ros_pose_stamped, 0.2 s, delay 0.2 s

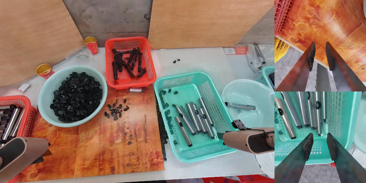R 474 -306 103, 14 1 -99, 12 -99 0, 31. L 432 413 104, 2 1 -100, 65 -76 1, 23. Camera 458 75 638, 39 -5 -92, -5 -100 3
right_pose: {position: {x: 0.4736, y: -0.3062, z: 0.1030}, orientation: {x: -0.996, y: -0.060, z: -0.069, w: 0.003}}
right_gripper: {position: 0.0314}
left_pose: {position: {x: 0.4322, y: 0.4131, z: 0.1044}, orientation: {x: -0.938, y: -0.346, z: -0.012, w: 0.000}}
left_gripper: {position: 0.0228}

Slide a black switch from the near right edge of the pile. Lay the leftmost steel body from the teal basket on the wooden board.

right_pose: {position: {x: 0.4857, y: -0.1806, z: 0.0515}, orientation: {x: -0.978, y: -0.147, z: -0.150, w: 0.022}}
right_gripper: {position: 0.0305}
left_pose: {position: {x: 0.4323, y: 0.4130, z: 0.1042}, orientation: {x: -0.938, y: -0.346, z: -0.012, w: 0.000}}
left_gripper: {position: 0.0221}
